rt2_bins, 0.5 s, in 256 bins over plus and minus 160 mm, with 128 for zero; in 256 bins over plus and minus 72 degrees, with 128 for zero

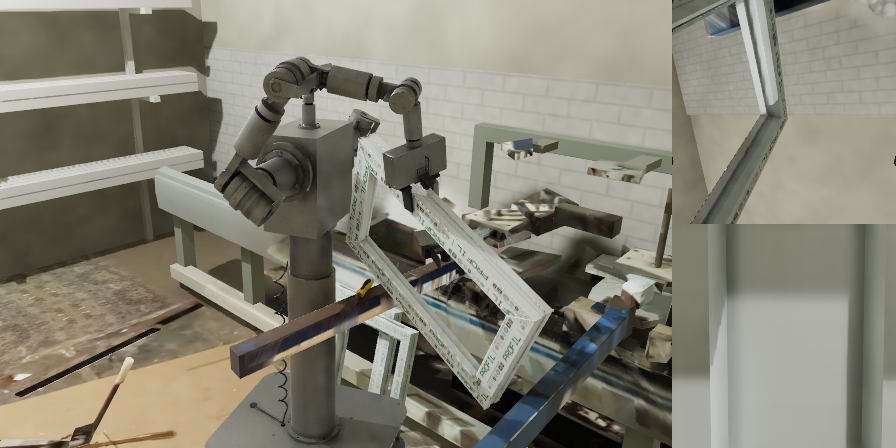R 411 -236 1383, 6 21 -98, -59 -78 -21, 52. L 453 54 1118, 54 -81 -21, 84 52 15, 81. Base. Camera 754 -1623 1840, -35 87 -34, 93 37 0

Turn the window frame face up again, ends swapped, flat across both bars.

0 132 131 119 125 126 153 217 130 119 150 108 156 129 0 128 128 128
